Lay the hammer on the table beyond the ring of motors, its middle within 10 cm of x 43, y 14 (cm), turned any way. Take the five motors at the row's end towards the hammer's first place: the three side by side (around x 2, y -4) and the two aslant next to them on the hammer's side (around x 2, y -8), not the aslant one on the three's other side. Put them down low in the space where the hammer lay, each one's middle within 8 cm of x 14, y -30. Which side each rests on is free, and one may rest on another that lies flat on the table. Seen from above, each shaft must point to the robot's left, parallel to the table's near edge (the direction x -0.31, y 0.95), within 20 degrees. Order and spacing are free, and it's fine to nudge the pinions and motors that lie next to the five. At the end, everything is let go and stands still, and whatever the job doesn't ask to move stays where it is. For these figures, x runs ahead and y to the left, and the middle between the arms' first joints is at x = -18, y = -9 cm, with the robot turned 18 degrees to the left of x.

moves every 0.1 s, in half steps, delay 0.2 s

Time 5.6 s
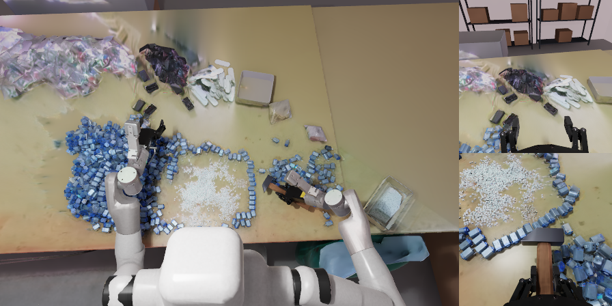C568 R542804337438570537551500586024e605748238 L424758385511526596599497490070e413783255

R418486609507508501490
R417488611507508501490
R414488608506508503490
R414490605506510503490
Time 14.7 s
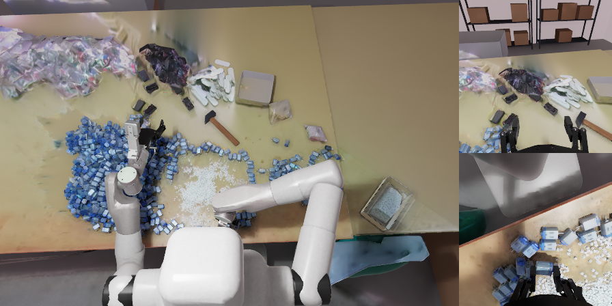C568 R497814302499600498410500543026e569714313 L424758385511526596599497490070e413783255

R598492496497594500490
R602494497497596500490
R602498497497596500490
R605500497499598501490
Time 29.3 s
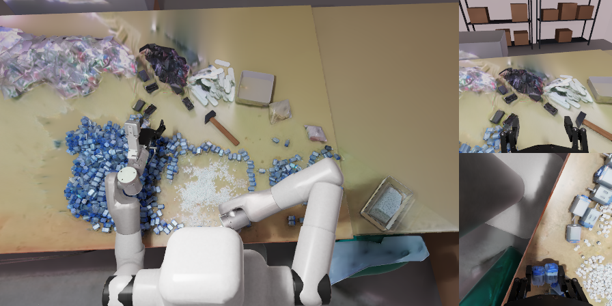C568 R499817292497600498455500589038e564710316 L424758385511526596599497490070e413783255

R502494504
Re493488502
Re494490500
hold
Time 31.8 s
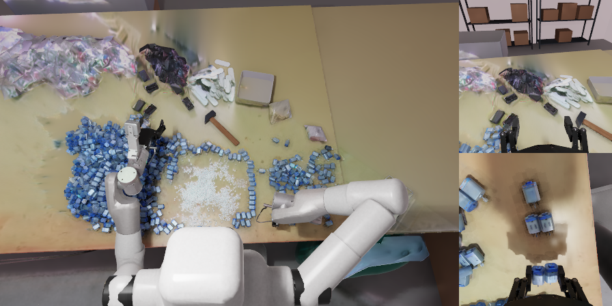C568 R545818307502600501490501401038e595695295 L424758385511526596599497490070e413783255

R511522491
R503510494
R503504500500500500511e516520485
R503500503500500500511e517522481
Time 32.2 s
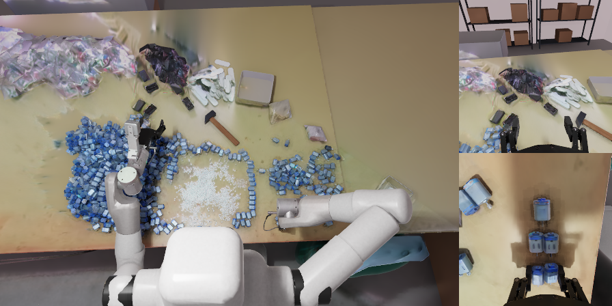C568 R547822304503600500500500400038e600701292 L424758385511526596599497490070e413783255

R503502497499504501508
hold
hold
hold
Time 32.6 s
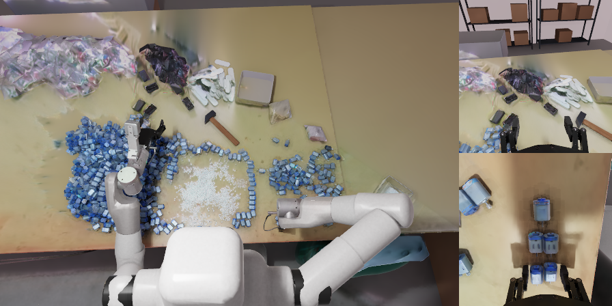C568 R548822304503600500500500400048e601703290 L424758385511526596599497490070e413783255

hold
hold
hold
hold
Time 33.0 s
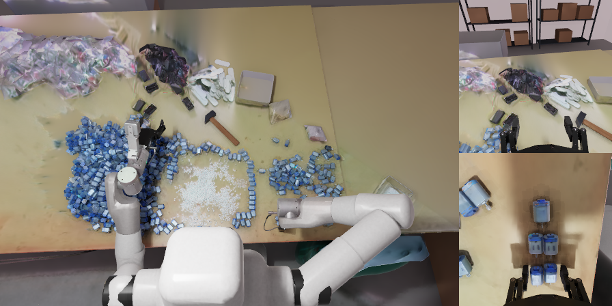C568 R548822305503600500499500400048e602703289 L424758385511526596599497490070e413783255

hold
R500486500
R500472500
R497456503
R497448503
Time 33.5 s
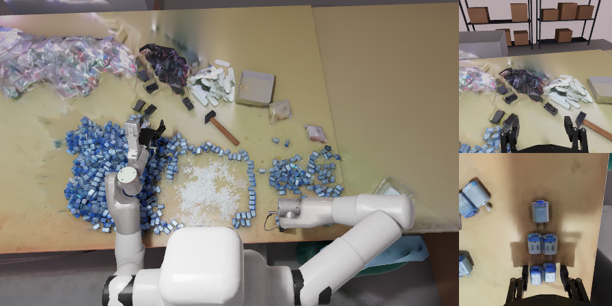C568 R548820304503600499499499400048e603702288 L424758385511526596599497490070e413783255

R499450504
R499458504e516486474
R499476504e510496482
R497490503
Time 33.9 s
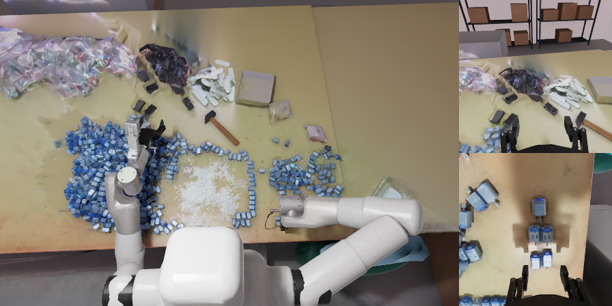C568 R548811304504600499499499400048e604698285 L424758385511526596599497490070e413783255

hold
hold
hold
hold
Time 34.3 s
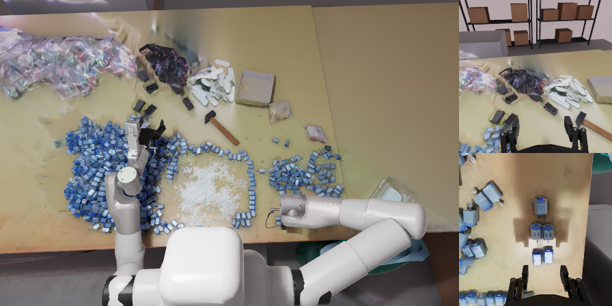C568 R548810305503600500499500400048e605698283 L424758385511526596599497490070e413783255

hold
hold
hold
hold
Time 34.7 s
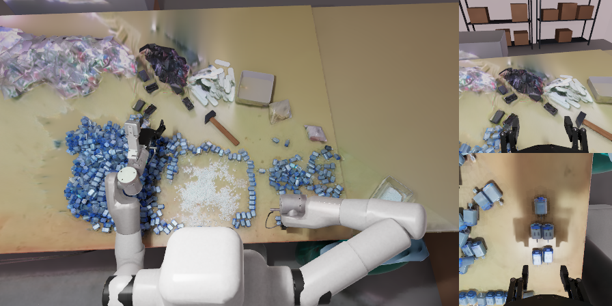C568 R548810305503600500499500400048e605698283 L424758385511526596599497490070e413783255

hold
hold
hold
hold
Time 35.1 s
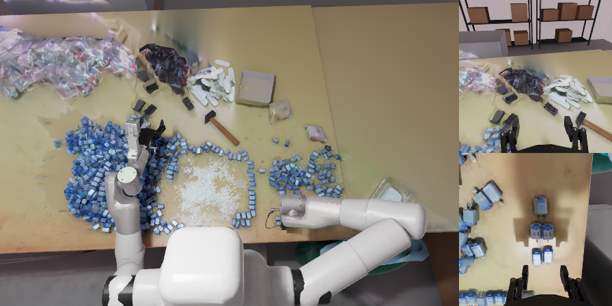C568 R548810305503600500499500400048e605698283 L424758385511526596599497490070e413783255

hold
hold
hold
hold
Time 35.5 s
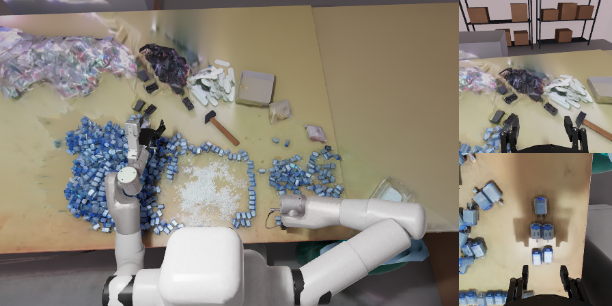C568 R548810305503600500499500400048e605698283 L424758385511526596599497490070e413783255

done
